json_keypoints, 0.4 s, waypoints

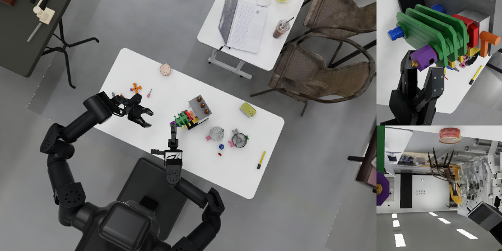R 488 50 193, 90 44 2, -2 1 100, 57. L 458 172 236, 5 -82 -56, -83 -35 44, 68. Camera 423 -72 1383, 9 4 -100, 45 -89 0
{"right": {"points": [380.1, -2.9, 191.3, 488.8, 49.4, 154.6, 487.2, 49.8, 232.0]}, "left": {"points": [452.3, 271.0, 303.8, 421.4, 156.6, 255.8, 494.0, 187.3, 216.7]}}

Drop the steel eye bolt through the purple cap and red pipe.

{"right": {"points": [341.6, -27.1, 196.7, 448.0, 27.8, 157.0, 449.3, 26.3, 234.9]}, "left": {"points": [437.0, 307.8, 290.1, 432.5, 195.7, 231.7, 489.2, 240.3, 196.7]}}
